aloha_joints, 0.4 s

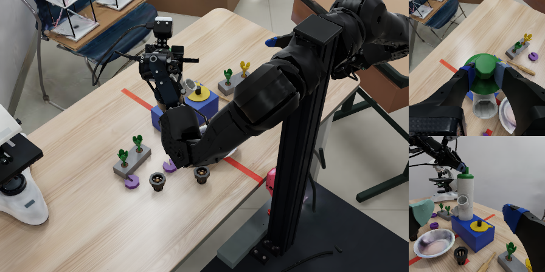R joints -18 53 -24 70 19 26 82, 230 -197 229, 69 69 24, 71 -71 1, 90. L joints -38 -21 25 90 -44 -24 54, 394 15 269, 50 -69 -52, -81 -59 1, 24. Camera -372 735 1126, 45 -50 -74, -74 -67 0
[-0.656, -0.368, 0.435, 1.566, -0.759, -0.426, 0.939, 0.24, -0.313, 0.932, -0.417, 1.226, 0.332, 0.456, 1.436, 0.90]

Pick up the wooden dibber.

[-0.654, -0.370, 0.432, 1.566, -0.762, -0.438, 0.933, 0.36, -0.313, 0.932, -0.417, 1.226, 0.332, 0.456, 1.436, 0.90]
